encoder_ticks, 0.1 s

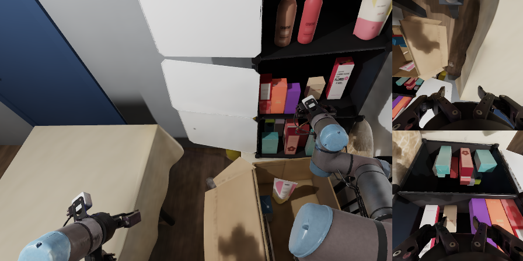R joints 67 -57 93 -186 -75 -7, 838 -382 413, 88 -9 -47, 11 99 1, 72. L joints 73 -126 111 -103 -81 -16, 377 316 590, 51 1 -86, -3 100 -1, 88. Camera 160 -42 1254, 59 15 -79, -1 -98 -20
2812,1401,3101,-66,1191,1967,72,2874,611,3313,871,1128,1861,88

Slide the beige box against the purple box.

2762,1426,3066,-118,1260,1954,81,2874,611,3313,871,1128,1861,88
